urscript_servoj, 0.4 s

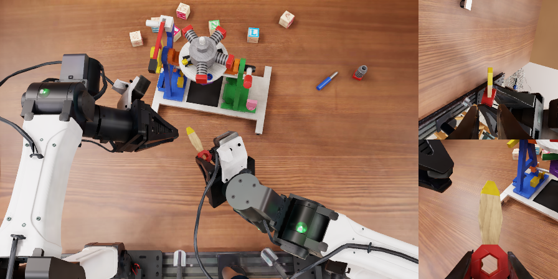R joints 64 65 38 -3 20 28, 208 46 208, 67 59 -46, 53 -81 -26, 26. L joints -1 83 74 -78 53 -9, 246 113 249, 4 -81 -59, 9 -58 81, 16. Camera 37 35 886, 30 0 -95, -1 -100 -1
servoj([1.1087, 1.1348, 0.6710, -0.0555, 0.3423, 0.4863]) # right
rq_move(186) # right
servoj([-0.0172, 1.4409, 1.2983, -1.3638, 0.9296, -0.1604]) # left
rq_move(211) # left

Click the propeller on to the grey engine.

servoj([1.0742, 1.1993, 0.7863, -0.1350, 0.3439, 0.4661]) # right
rq_move(221) # right
servoj([0.0460, 1.4302, 1.3442, -1.4319, 0.8756, -0.0847]) # left
rq_move(208) # left
